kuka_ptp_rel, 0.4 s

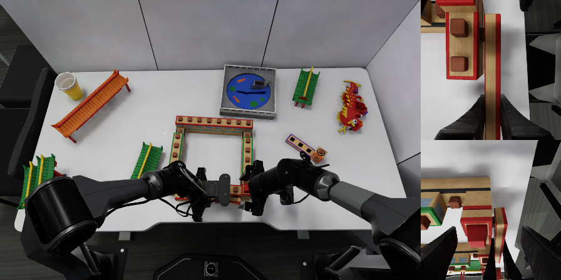R joints 37 91 -39 36 33 100, 194 -85 87, 2 42 -91, -100 8 2, 75. L joints -54 103 -51 -13 29 52, 182 19 52, 2 -25 -97, -100 5 -3, 15. Camera 2 -5 852, 42 2 -91, 1 -100 -2

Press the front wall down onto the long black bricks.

R: PTP_REL {A1 2.09, A2 5.67, A3 0.72, A4 7.60, A5 -5.66, A6 -6.82}
R: GRIP(75.3)
L: GRIP(0.0)
